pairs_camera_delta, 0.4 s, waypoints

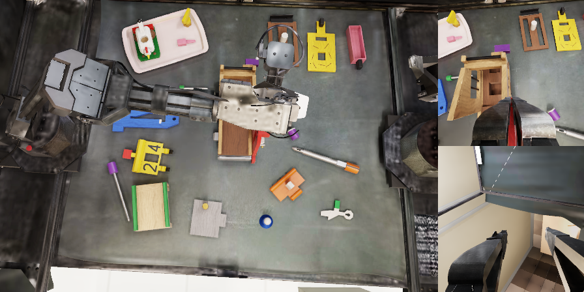R 267 -114 427, -89 -16 -43, -46 21 86, 38. L 90 -108 748, 1 -31 95, 99 10 2, 0. Camera 863, 0 -25 -97

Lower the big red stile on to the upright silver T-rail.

R: position x=+0 y=+0 z=+0 rotation rx=-0.1 ry=+0.5 rz=-0.4 grip=-1 | L: position x=-1 y=-2 z=-19 rotation rx=+1.9 ry=+2.2 rz=-4.7
